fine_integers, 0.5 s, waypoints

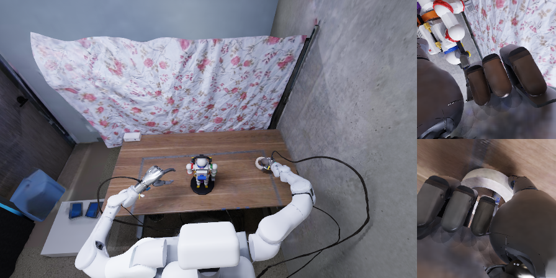R 629 -476 12, 2 -1 -100, -95 32 -2, 16, tips -42 -142 234, -43 -169 238, -20 -140 138, -1 -142 133, 16 -149 128. L 454 199 272, 43 -62 -66, 70 -23 68, 52, tips -90 132 214, -91 198 219, -43 152 124, -25 150 119, -8 162 111. Camera -118 13 1284, 65 -4 -76, -6 -100 1
62863,-47596,1219,-18276,25376,-296,1642,-4210,-14222,23359,-4276,-16941,23774,-1962,-13999,13800,-95,-14177,13320,1611,-14925,12802,45389,19912,27239,19657,11680,753,5228,-9041,13160,21385,-9052,19759,21888,-4285,15245,12394,-2504,15005,11862,-846,16169,11144

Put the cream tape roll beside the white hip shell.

59948,-41499,10070,-20044,22180,2168,0,-4220,-14204,23367,-4281,-16953,23780,-1961,-13997,13802,-95,-14177,13320,1611,-14925,12802,47241,14183,37307,21292,9474,2550,5443,-9016,13220,21384,-9012,19677,21888,-4280,15236,12411,-2503,15004,11865,-846,16170,11144
